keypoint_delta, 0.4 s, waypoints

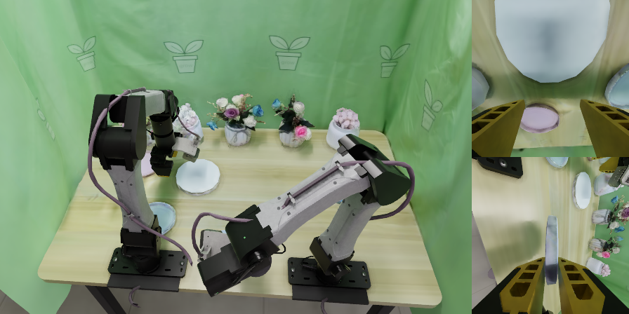R 2 697 403, -13 75 65, 8 -64 76, 13. L -218 763 714, -1 100 -1, -12 -1 -99, 79. Camera 823, -1 72 70, 100 2 0

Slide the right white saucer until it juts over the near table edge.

R505505504504493509501510489 L500500500500500495500500504
